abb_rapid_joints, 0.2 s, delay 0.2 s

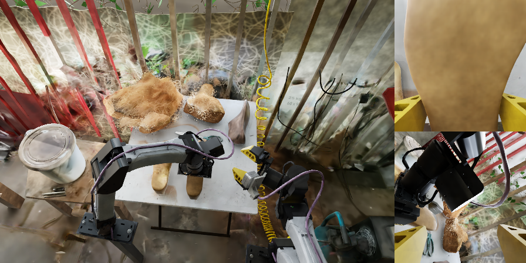R joints 11 46 23 23 -55 -61, 224 -128 262, 40 91 -1, 45 -19 87, 73. L joints -54 108 84 -60 -11 -57, 244 23 89, 21 2 -98, 7 -100 0, 68. Camera -206 -70 1028, 56 11 -82, 19 -98 0
T_ROB_R: MoveAbsJ [10.7,45.6,22.6,22.8,-55.4,-60.7], vmax, fine, tool0;
T_ROB_R: g_MoveTo 73.1;
T_ROB_L: MoveAbsJ [-54.3,107.6,83.7,-59.6,-10.5,-57.2], vmax, fine, tool0;
T_ROB_L: g_MoveTo 68.2;

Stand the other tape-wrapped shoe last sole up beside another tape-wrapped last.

T_ROB_R: MoveAbsJ [10.7,45.6,22.6,23.0,-55.4,-60.7], vmax, fine, tool0;
T_ROB_R: g_MoveTo 72.5;
T_ROB_L: MoveAbsJ [-54.2,107.7,84.0,-61.9,-12.8,-58.4], vmax, fine, tool0;
T_ROB_L: g_MoveTo 27.9;
